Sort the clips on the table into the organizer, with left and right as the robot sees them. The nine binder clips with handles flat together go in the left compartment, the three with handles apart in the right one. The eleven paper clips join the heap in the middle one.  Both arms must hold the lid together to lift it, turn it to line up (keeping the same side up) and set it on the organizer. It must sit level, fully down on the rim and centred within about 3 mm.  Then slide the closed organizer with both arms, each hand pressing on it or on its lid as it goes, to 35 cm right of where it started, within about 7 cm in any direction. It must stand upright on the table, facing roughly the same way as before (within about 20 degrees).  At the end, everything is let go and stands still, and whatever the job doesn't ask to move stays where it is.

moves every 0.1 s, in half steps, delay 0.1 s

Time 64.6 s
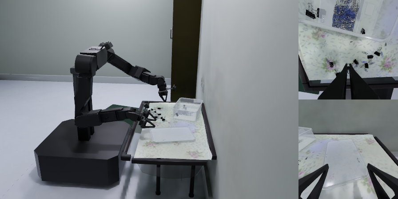C520 R511683636592537490490499401099e391680638 L534683737520598495485498401005e479632799

L589480509505506504500e549436470
L587488505507508501500
L559492503
L557494509503500502500
L570494505505508504500e536456457
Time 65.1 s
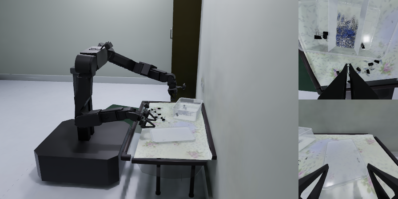C520 R511683636592537490490499401099e391680638 L551681737515599495476499403005e489622792

L574486503504504501500e538450451
L567498509506504499500
L554526512503506502500
L534554514505502504500
L521560512505502504500
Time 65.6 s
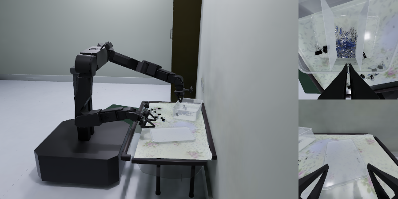C520 R511683636592537490490499401099e391680638 L563685735511599494466499406005e495617780

L510538513
L506536515505496504500
L507542511
L502538507
L498526509
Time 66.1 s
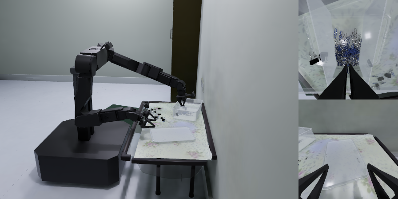C520 R511683636592537490490499401099e391680638 L566695735510599495464499407006e497619772

L501512511503500500514
L503506510503500500507
L501494506
L499484504
L499452507500494497500
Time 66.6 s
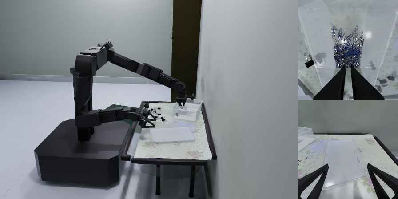C520 R511683636592537490490499401099e391680638 L566698735509600496465499406013e496620771

L498422506499492494500
L489412524497486490500
L482404532496480486500
L467426535496482486515
L453458537496484486516
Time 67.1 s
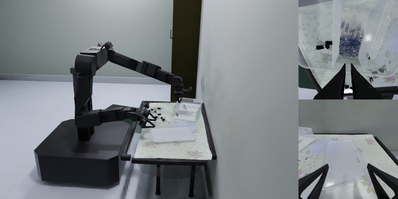C520 R511683636592537490490499401099e391680638 L561684739513599498480501402016e493618784

L439482538496484492509
L433502546499484494500e460506570
L440500547500484490500e461504566
L439498548500484490500
L454506530500490497500
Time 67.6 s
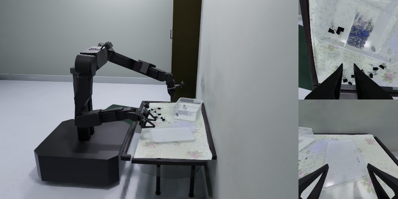C520 R511683636592537490490499401099e391680638 L547681749521598499499500400027e485620799

L460518527500488497500
L467522535500480490500
L450538544501478493500
L462530539502486497500
L478520528501490496500
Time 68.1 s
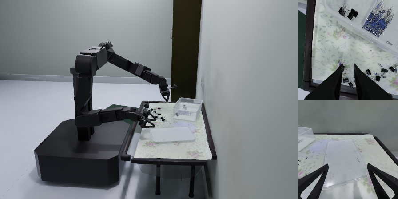C520 R511683636592537490490499401099e391680638 L536690755523597503514500401027e477627806

L489516527500486490500
L478528528502486494500
L473530527503490500500
L487514523501492496500
L497502520501492493500
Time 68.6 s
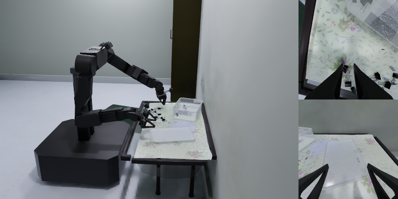C520 R511683636592537490490499401099e391680638 L531698759526596506523500403027e472634807

L494506518501494498500
L495506516501494498500
L499504517501494496500
L496508515
L494510513501496498500
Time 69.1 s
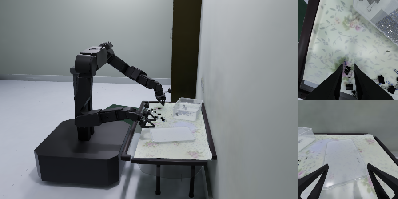C520 R511683636592537490490499401099e391680638 L529700761528596507527499404027e469636808

L497506513
L501500511
L503496512
L504494511
L504494511
L504494511
L504494511
L504494508
L503496505
L502498504
L502498504
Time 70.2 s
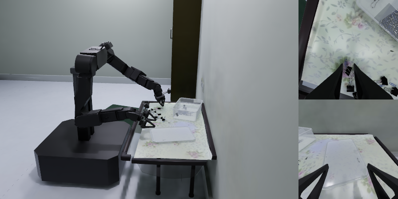C520 R511683636592537490490499401099e391680638 L528702762529596507528499404027e468638808

L502498504
L502498504
L502498504
L502498504
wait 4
L500510503
L502520504
L497528508
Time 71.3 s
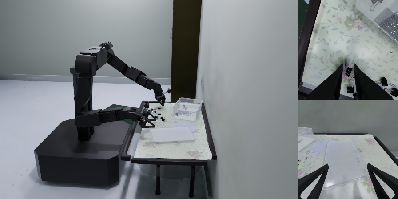C520 R511683636592537490490499401099e391680638 L530702762530595507527499404027e468638808

L490532503
L492528497
L494522495
L492518494
L490514490
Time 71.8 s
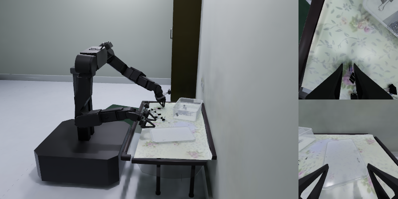C520 R511683636592537490490499401099e391680638 L530705766531595509529500404027e466639809

L491512488
L491510488
L491518488
L493524487
L493522487
L494514485498500503495
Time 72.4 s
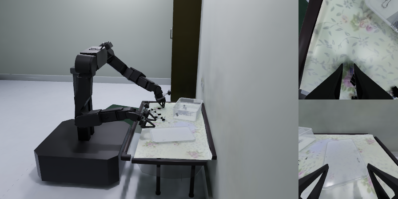C520 R511683636592537490490499401099e391680638 L530707766530595510529500404027e466640808

L494508488499500502495
L494508488499502502494
L494508485499502502494
L494508488499502502494
L494508488499502502494
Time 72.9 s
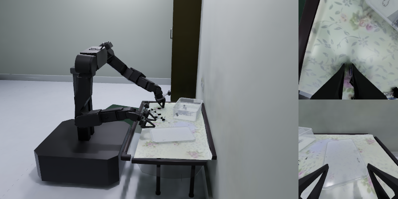C520 R511683636592537490490499401099e391680638 L530708765530595509529500404017e466640808

L495506493499500502494
L495506496499500502495
L494506498500500503495
L494506498500500503495
L498504499500500500495
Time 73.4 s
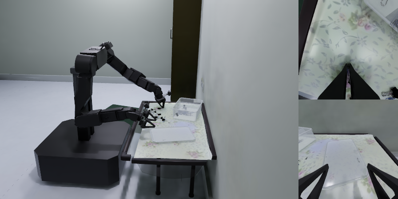C520 R511683636592537490490499401099e391680638 L530708765531595509529500404006e466640807

L497504498499500502495
L497504498499500502495
L498504499500500500507
L498504499
L497504498
L497504498
L497504498
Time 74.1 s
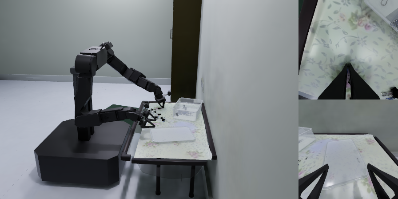C520 R511683636592537490490499401099e391680638 L530708765531595509529500404006e467640807

L497504498
L497504498
L497504498
L498494496499502502500
L501482496
L517454485499512504500
L536426477499522504500
L569396471500528500500
L586384471501532498500
L587388474503532500500
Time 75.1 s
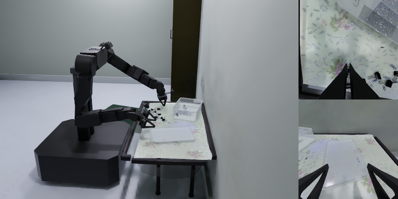C520 R511683636592537490490499401099e391680638 L534697755522598501510499401006e474632805

L581400475502530504500
L576422471502526504500
L574438467503522500500
L561454472502518501500
L565466475503516502500
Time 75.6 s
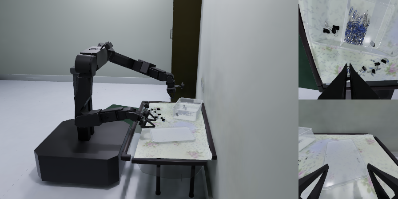C520 R511683636592537490490499401099e391680638 L549681746515599496482499402006e486618798

L575472473504518501500
L567476474503512500500
L560488482503508500500
L558502487503510502500e532468436
L549526496e526482439
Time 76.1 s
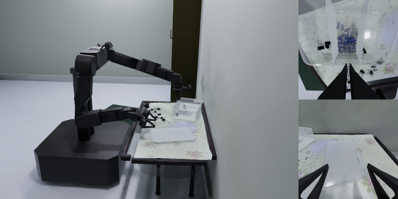C520 R511683636592537490490499401099e391680638 L560681737508600495465498406006e494615784

L543536506507498495500
L526548515504496495500
L518556516
L506556515
L506542512
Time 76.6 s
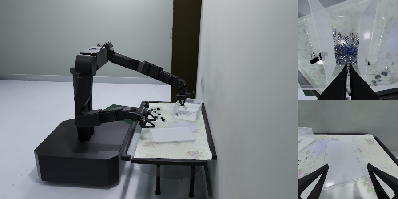C520 R511683636592537490490499401099e391680638 L566693734509599494464498407006e498616772

L511516511
L510502513
L509498512504500498514
L508500509503500500507
L508488506
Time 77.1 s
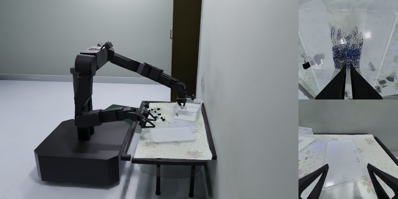C520 R511683636592537490490499401099e391680638 L566699735508600495465498406012e498618768

L505476507
L505446507
L505422509499502494500
L501404521499502492500
L496390518499504489500
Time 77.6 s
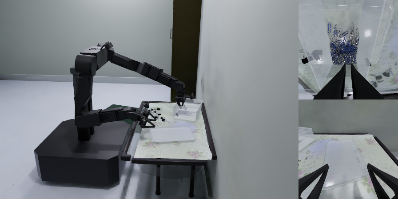C520 R511683636592537490490499401099e391680638 L563694734506600497465499406013e497617772

L475410496496510486518
L455438480494512485518
L455460482496512489510
L457478471496512492500
L457488461496510492500
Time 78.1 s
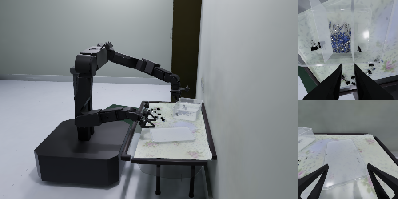C520 R511683636592537490490499401099e391680638 L554681732512599494461499408030e494614786

L456488455496512492500
L465486454497510490500
L471486446496508489500
L468490437497510490500
L476494450498510493500
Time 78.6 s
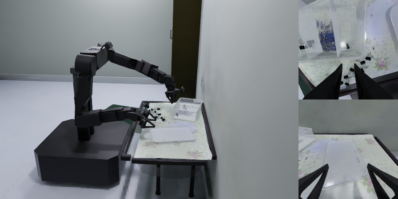C520 R511683636592537490490499401099e391680638 L545681721517598491457500410030e493617786

L474496446497512495500
L476498450496508492500
L468500437496510492500
L465520434496514492500e505518468
L474538446496514489500
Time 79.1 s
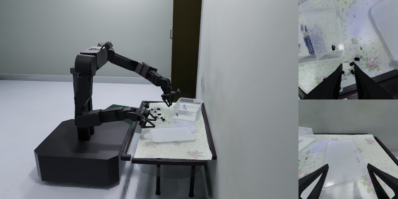C520 R511683636592537490490499401099e391680638 L539682706521597486450499413030e494621780

L480540471498510493500
L487542484498508496500
L501536493499506494500
L504534498501502496500
L503530500501502496500
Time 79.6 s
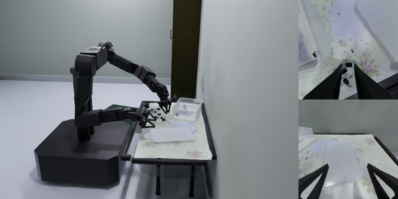C520 R511683636592537490490499401099e391680638 L534693699524595481443498418030e492628775

L503522500499502494500
L504516501
L503512502501502496500
L506510502
L504510501
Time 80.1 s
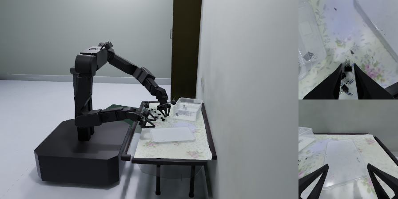C520 R511683636592537490490499401099e391680638 L533699698526594480442498418030e491631774

L504512501
L504510501501502496500
L505506504
L506500505
L508496503
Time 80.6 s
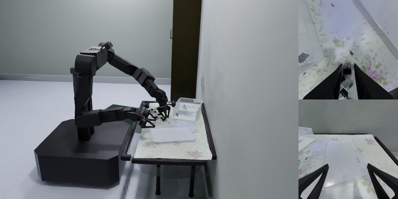C520 R511683636592537490490499401099e391680638 L533702697526594479442499419030e491632773

L508494503
L508494503
L508494503
L506494502
L506494502
L506494502
L506494502
L503496502
L503496502
L505496504
L504496501
L503496500
L504496501
L504496501
hold
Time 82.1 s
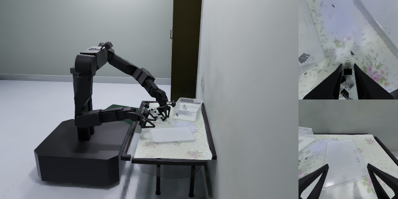C520 R511683636592537490490499401099e391680638 L534702697527594480441500419030e491632773

hold
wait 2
L500508500
L500514500
L498520503
L495524503
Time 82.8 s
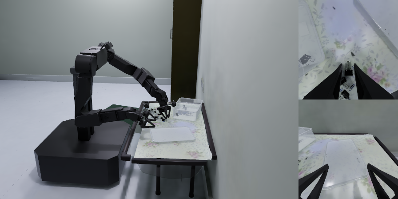C520 R511683636592537490490499401099e391680638 L535702697528594479441500419030e491632773

L494526501
L491530498
L485526496
L481522495
L482518494
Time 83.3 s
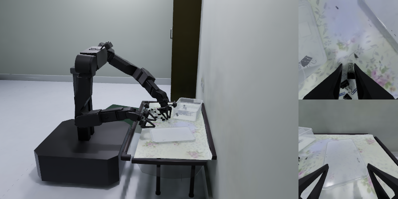C520 R511683636592537490490499401099e391680638 L536704698529594480442501419030e491633773

L482518494
L482518494
L482518494
L487514494
L496506499
L500502500
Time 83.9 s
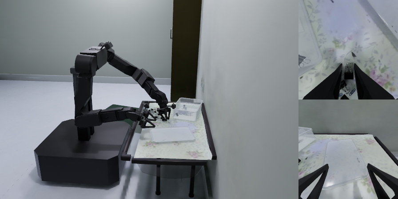C520 R511683636592537490490499401099e391680638 L534706698528594480441500419030e490634772

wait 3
L498502496
L498504493
L498508496
L498512499
L500508503500500503495
L499504502500500503495
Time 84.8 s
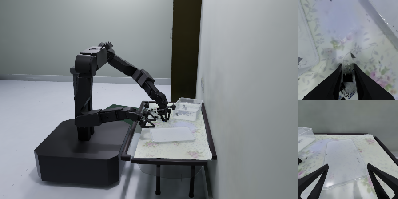C520 R511683636592537490490499401099e391680638 L534707697528594480441500419029e490635771

L500500500500500500493
L498500499500500500493
L498500499499500502493
L497500498499500502493
L500500500500500500493
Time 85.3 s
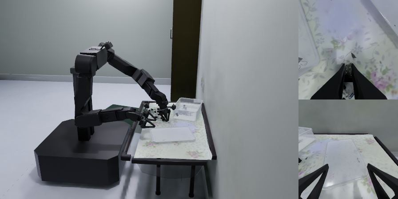C520 R511683636592537490490499401099e391680638 L534707697527594480441500419016e490635771

L500500500500500500494
L500500500500500500495
L498500499500500500495
L500500500500500500495
L498500499500500500495
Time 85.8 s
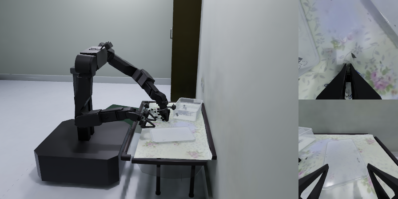C520 R511683636592537490490499401099e391680638 L534707697527594480441500419008e490635771

L500500500500500500506
hold
hold
hold
hold
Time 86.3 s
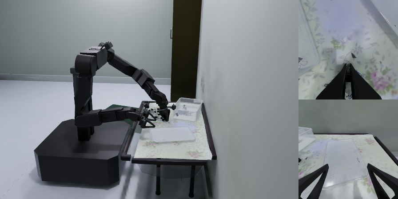C520 R511683636592537490490499401099e391680638 L534707697527594480441500419008e490634772

L502490501
L502478504
L511446519500498497500
L521416532498496496500
L543390555498492493500
L558376569496488492500
L554378571496488492500
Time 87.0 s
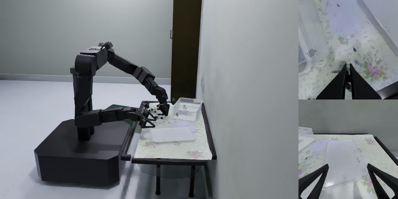C520 R511683636592537490490499401099e391680638 L534696702526595481443499418008e491629778

L548384568496490492500e495452567
L545412569496492492500e487466561
L548438571496490492500
L543454572499490494500
L547460576498490493500
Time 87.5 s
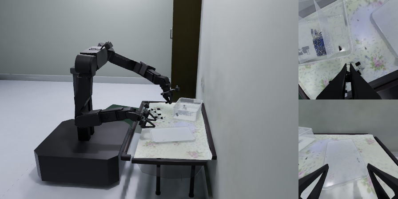C520 R511683636592537490490499401099e391680638 L542679717529594482448499414008e489621791

L549468580498492493500
L552476589499488494500
L544476568501488496500
L545474566499490494500
L546474567498492493500
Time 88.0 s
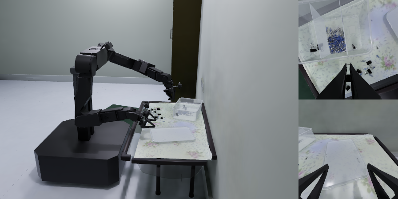C520 R511683636592537490490499401099e391680638 L548678730530594482451499413008e486618799

L554474593499486494500e480488538
L543474578501488496500e484490530
L542480569498488496500
L540490572500492497500
L549488590501486496500
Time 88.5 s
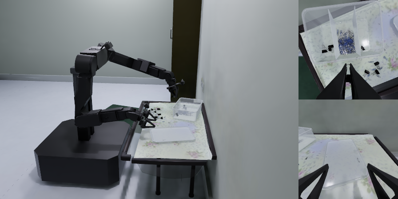C520 R511683636592537490490499401099e391680638 L555676742532593481452499412009e484617803

L563486588501484496500
L574484571499486494500
L563476550499488494500
L556490519498490496500
L558510497497494495500
